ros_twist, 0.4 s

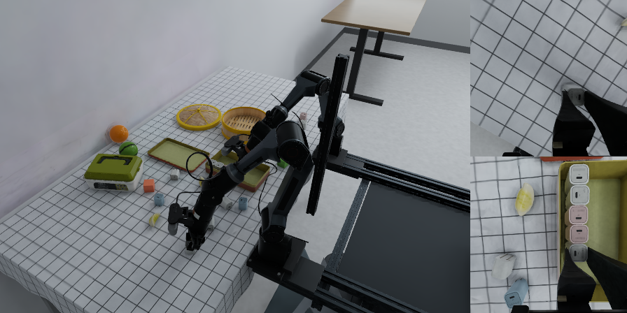R 227 58 43, 33 -1 -94, -6 -100 -1, 29. L 212 410 38, 28 17 -95, 51 -86 -1, 29. Camera -213 932 875, 37 -70 -61, -88 -47 1

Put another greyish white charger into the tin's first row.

right_twist: {linear: {x: -0.001, y: 0.000, z: 0.013}, angular: {x: 0.01, y: -0.02, z: 0.00}}
right_gripper: {position: 0.044}
left_twist: {linear: {x: -0.006, y: -0.003, z: 0.082}, angular: {x: -0.03, y: 0.03, z: 0.01}}
left_gripper: {position: 0.017}
